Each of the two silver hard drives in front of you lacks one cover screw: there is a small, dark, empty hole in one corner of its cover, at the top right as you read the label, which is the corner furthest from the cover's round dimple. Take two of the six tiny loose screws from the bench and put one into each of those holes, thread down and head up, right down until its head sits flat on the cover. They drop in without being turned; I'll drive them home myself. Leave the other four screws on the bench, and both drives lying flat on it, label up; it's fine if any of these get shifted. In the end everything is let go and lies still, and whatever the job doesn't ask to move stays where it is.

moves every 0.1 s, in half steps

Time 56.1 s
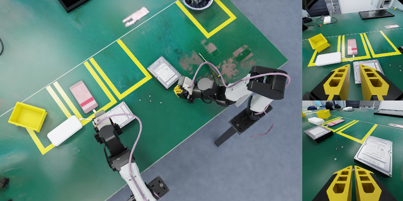C573 R517842371414544525528500596004 L439811327455552573585501552020

R498472504502500514497
R498472504502500514497
R498472501503500513497
R497474500503500513497
R497472500503500513497
R498472501503500513497
R498472501503500513497
R498472501503500513497
R497472500503500513497
R497472500503500513497
R498474501503500513497
R498472501503500513497
R498472501503500513497
R498472501503500513497
R497474500503500513497
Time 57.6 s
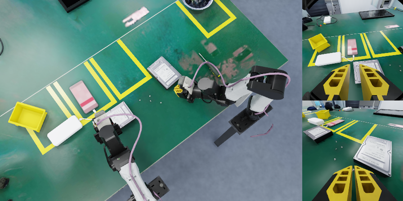C573 R518842371414544526529500596004 L439811327455552573585501552020

R498472501503500513497
R498474501503500513497
R498476501503500513497
R497476500503500513497
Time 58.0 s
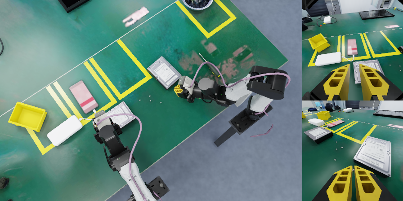C573 R518841371413543526529500596004 L439811327455552573585501552020

R497476500502500511497
R498478501504500510497
R498480501502500509497
R498480501502500509497
R480478507503500513497
R464476513505498515497
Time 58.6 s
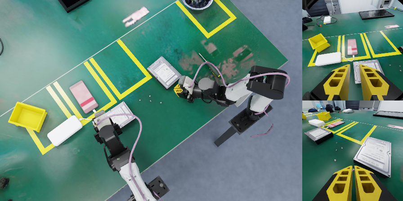C573 R517842372413543526529501596004 L439811327455552573585501552020

R458474515504498517497
R456472517504498517497
R465474515504500517497
R468480512505500515497
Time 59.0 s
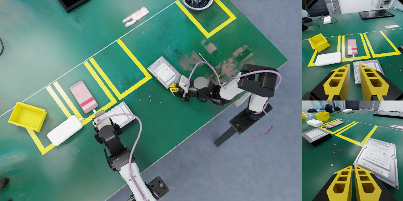C573 R512843374413542526529501596004 L439811327455552573585501552020

R474482510505500512497
R475480511505500512497
R476480513505500512497
R476482513505500512497
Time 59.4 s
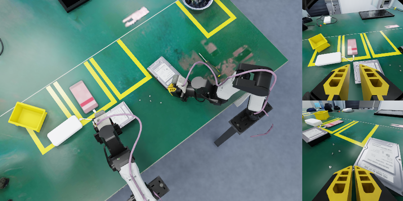C573 R510845374413542526529501596004 L439811327455552573585501552020

R478484511505500512497
R481478509505500512497
R485478507504500510497
R490478506504500510497
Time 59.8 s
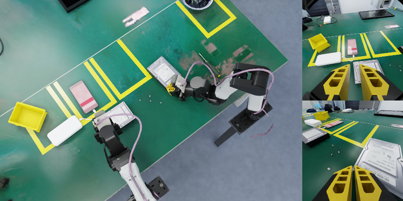C573 R509846375413541526529501596004 L439811327455552573585501552020

R490478506504500510497
R490478506504500510497
R490478506504500510497
R490478506504500510497
R490478506504500510497
R490480506504500510497
R490480506504500507497
R490480506504500507497
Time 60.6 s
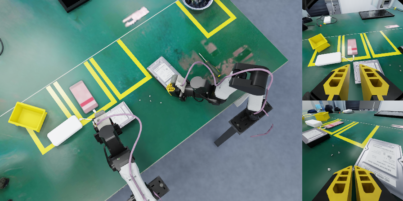C573 R509846375412541526529501596004 L439811327455552573585501552020

R492480507504500507497
R492480507504500507497
R494484502502500506497
R497486500501500504497
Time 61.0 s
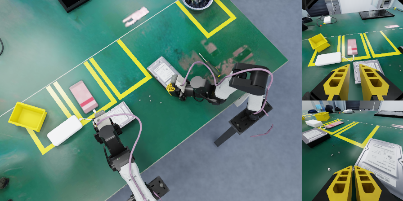C573 R509846375412541525528502596004 L439811327455552573585501552020

R495488504
R495492507504502507497
R494492505504502507497
R494490505502502506497
R497490505
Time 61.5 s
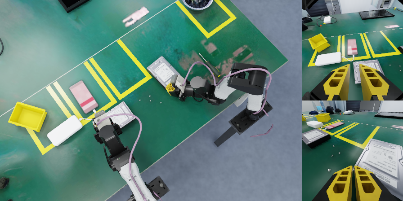C573 R508846375411539525528502596004 L439811327455552573585501552020

R498490504
R498492504
R498492504
R498490504
R498490504
R498490504
R498492504
R498490504
R498492504
R498492504
R498492504
R498492504
R498492504
R498492504
R498492504
R498492504
R498492504
R498492504
R498492504
R498492504
R498492504
R498492504
R498484504502500506497
R495478504504500507497
R495482507504502507497
R497486508502502506497
R497486508502502506497
R497486508502502506497
R497486508502502506497
R497486508502502506497
R497486508502502506497
R497490505
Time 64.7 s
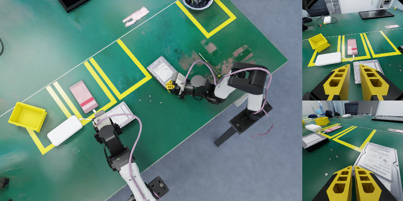C573 R507843378411535528531501595004 L439811327455552573585501552020

R501506489
R504514483498494494497
R504518483496494493497
R506520482496494493497
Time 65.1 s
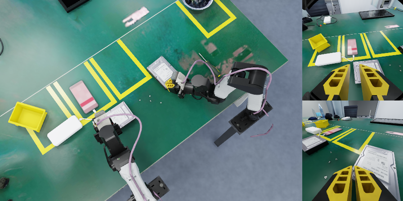C573 R507841378410533529531501595004 L439811327455552573585501552020

R506520482496494493497
R506520482496494493497
R506522482496494490497
R506524482496494490497
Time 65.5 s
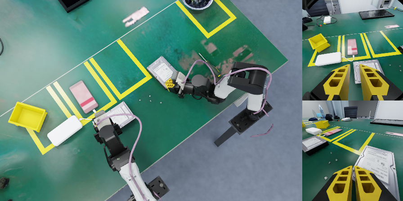C573 R507841378410532530532501595004 L439811327455552573585501552020

R506524482496494490497
R506524482496494490497
R506524482496494490497
R506524482496494490497
R507524481496492490497
R506524479496492490497
R506524482496494490497
R507524483496494490497
R508524485496494490497
R508524485495494491497
R507524483495494491497
R508524482495494488497
R510526484497494487497
R510526484497494487497
R510522484495494488497
R510520484496492490497
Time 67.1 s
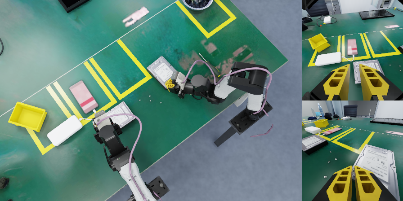C573 R507841378410533530532501595004 L439811327455552573585501552020

R508520485496492490497
R508520482496494490497
R508520482496494490497
R508520482496494490497
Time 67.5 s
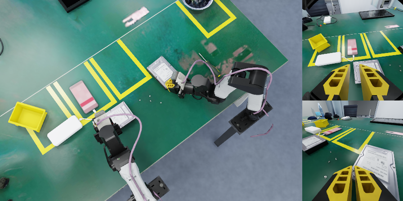C573 R507842378411534530532501595004 L439811327455552573585501552020

R508520485496494490497
R508522485496494490497
R507520483496494490497
R507520483496492490497
R507520483496494490497
R507518483498494491497
R507518483498494491497
R507518483498494491497
R507518483498494491497
R507518483498494491497
R507518486498494491497
R507518486498494491497
R507516486496494493497
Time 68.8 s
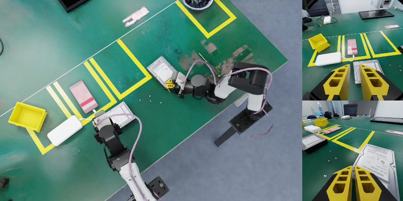C573 R508842378411534529532501595004 L439811327455552573585501552020

R508516488496494493497
R508516488496494493497
R507516486496494493497
R505514485498494494497
R505514485498494494497
R507514486496496490497
R507514486497496487497
R505514488497496487497
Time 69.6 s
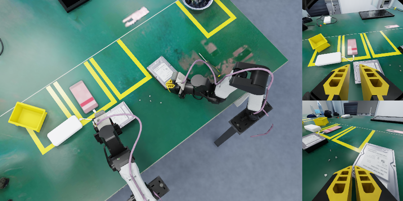C573 R508842378411536529531501595004 L439811327455552573585501552020

R504514489496496490497
R504516489496496490497
R504516489498496491497
R502512487498496494497
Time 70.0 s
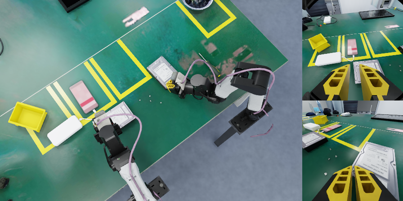C573 R508843378412538529531501595004 L439811327455552573585501552020

R501510489498496494497
R501510489498496494497
R501510489498496494497
R501508489499496496497
R501508489499496496497
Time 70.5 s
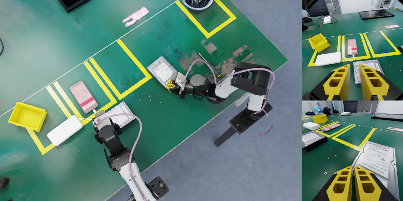C573 R508843378412539529531501595004 L439811327455552573585501552020

R501506489
R499506490
R499506490
R499506490
R499506490
R499506490
R499506490
R499506490
R499506490
R499506490
R499506490
R501504492
R500504494
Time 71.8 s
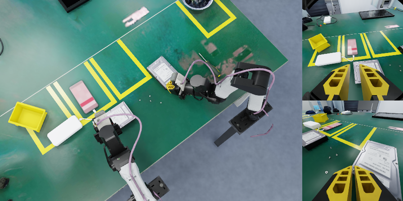C573 R508844377413540528531501595004 L439811327455552573585501552020

hold
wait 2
R498500494
R495502491500496500497
R496502493
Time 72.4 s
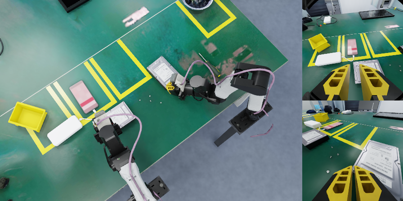C573 R508844376412540527529500596004 L439811327455552573585501552020

R500506497
R502508499
R502510499
R502512499499500498497
R502512499
R503516497
R503518497497500497497
R503522497
R504524499498500494497
R504526499498500494497
R504526499498500494497
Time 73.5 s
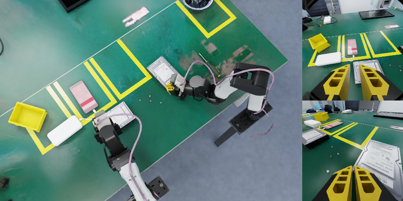C573 R508845376413541527529500596004 L439811327455552573585501552020

R504528499498500494497
R506530498496500493497
R506528498496500493497
R506532498496500493497
R506534498496500493497
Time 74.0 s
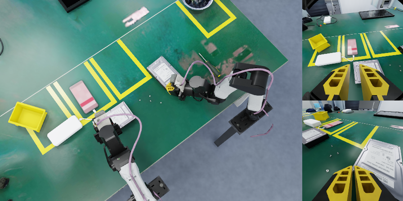C573 R508845376413541527529500596004 L439811327455552573585501552020

R507538496496500490497
R510540496495500488497
R500500500500500500497
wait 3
R500504500
R501504502
R503506500
R503504500
R501504502
R501504502
R501504502
R501504502
R501504502
R501504502
R501504502
R501504502
hold
hold
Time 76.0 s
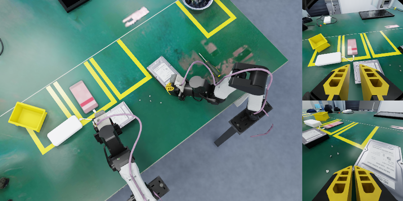C573 R508845376412541526529500596004 L439811327455552573585501552020

R502504499
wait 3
R502504499
R502504499
hold
R501504502
R503504500
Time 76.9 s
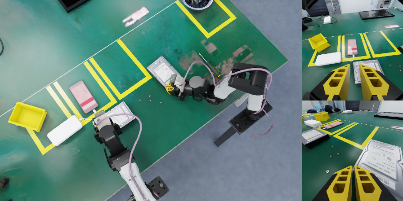C573 R508845376412540526529500596004 L439811327455552573585501552020

R503504500
R503504500
R503504500
R503504500
R503504500
R503504500
R503504500
R503504500
R504504502499502496497
R507506502498502494497
R507506502498502494497
R508506501498502494497
R504504499
R503504497499500496497
R503504497
R503504500
R503504500
R503504500
R503504500
R503504500
R503504500
R503504500
R503504500
R503504500
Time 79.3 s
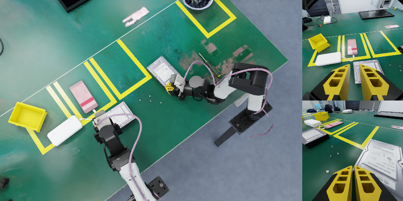C573 R508845376413541526529500596004 L439811327455552573585501552020

R503504500
R503504500
R503504500
R503504500
R503504500
R503504500
R502504499
R502504499
R503504500
R502504499
hold
R503504500
R503504500
hold
R502504499
R502496499501500502497
R500488500501500504497
R500490500
